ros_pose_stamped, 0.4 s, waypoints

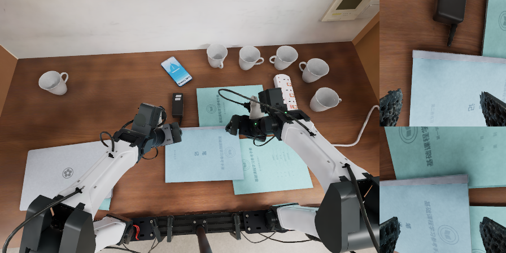R 309 -163 87, 23 38 -90, -13 -90 -41, 84. L 309 90 84, 34 -35 -88, 4 -92 38, 84. Camera 66 25 789, 36 -2 -93, -6 -100 -1
right_pose: {position: {x: 0.3087, y: -0.1626, z: 0.0870}, orientation: {x: -0.970, y: 0.087, z: -0.103, w: 0.203}}
right_gripper: {position: 0.0843}
left_pose: {position: {x: 0.3085, y: 0.0905, z: 0.0839}, orientation: {x: 0.967, y: 0.054, z: 0.164, w: 0.188}}
left_gripper: {position: 0.0840}

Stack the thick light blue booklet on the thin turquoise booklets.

right_pose: {position: {x: 0.2969, y: -0.1615, z: 0.0876}, orientation: {x: -0.971, y: 0.093, z: -0.111, w: 0.193}}
right_gripper: {position: 0.0842}
left_pose: {position: {x: 0.2978, y: 0.1006, z: 0.0859}, orientation: {x: 0.965, y: 0.050, z: 0.166, w: 0.198}}
